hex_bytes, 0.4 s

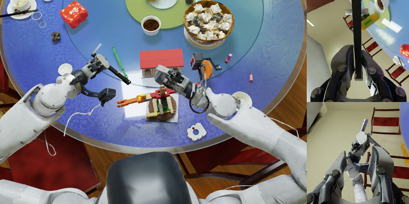R 11 739 400, -83 -9 55, -6 99 8, 38. L -184 758 449, 54 38 75, -57 82 -1, 11. Camera 1139, -1 93 36, 100 1 0

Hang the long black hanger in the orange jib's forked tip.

7E37E17B89549699EBAF77DB5BD7CA90662C662FFF
